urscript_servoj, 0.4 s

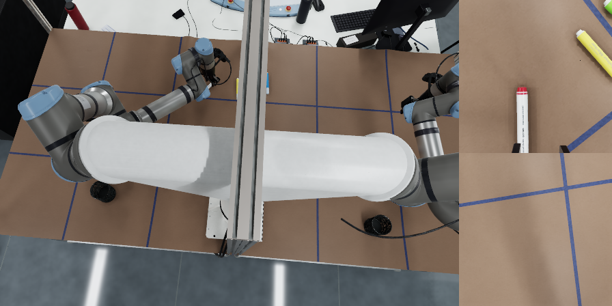R joints 90 -93 108 -111 140 3, 435 -742 276, -8 11 -99, -17 -98 -9, 87. L joints -48 -139 -64 -105 -121 -19, 656 177 85, 4 -4 -100, -63 -78 1, 43. Camera -243 18 1522, 33 2 -94, 7 -100 0
servoj([1.5709, -1.6287, 1.8875, -1.9426, 2.4419, 0.0585]) # right
rq_move(1) # right
servoj([-0.8305, -2.4341, -1.1241, -1.8357, -2.1079, -0.3281]) # left
rq_move(129) # left

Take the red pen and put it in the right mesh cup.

servoj([-0.8353, -2.4325, -1.1109, -1.8358, -2.1135, -0.3335]) # left
rq_move(128) # left
